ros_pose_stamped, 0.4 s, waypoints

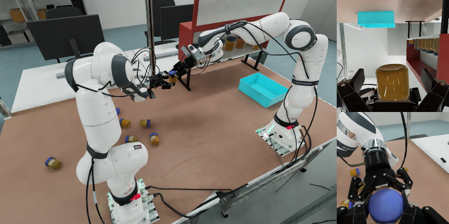R 498 45 340, 15 85 -50, 97 -22 -7, 56. L 494 43 296, 3 -98 -19, 100 3 0, 88. Camera -399 491 950, 66 -31 -69, -42 -91 1
right_pose: {position: {x: 0.4982, y: 0.0455, z: 0.3396}, orientation: {x: -0.688, y: -0.528, z: -0.369, w: 0.335}}
right_gripper: {position: 0.0561}
left_pose: {position: {x: 0.4937, y: 0.0426, z: 0.2955}, orientation: {x: 0.539, y: 0.551, z: -0.444, w: 0.457}}
left_gripper: {position: 0.0882}

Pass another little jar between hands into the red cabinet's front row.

right_pose: {position: {x: 0.5131, y: -0.1040, z: 0.3514}, orientation: {x: -0.745, y: -0.479, z: -0.364, w: 0.287}}
right_gripper: {position: 0.0157}
left_pose: {position: {x: 0.4685, y: 0.1160, z: 0.2880}, orientation: {x: 0.627, y: 0.523, z: -0.376, w: 0.437}}
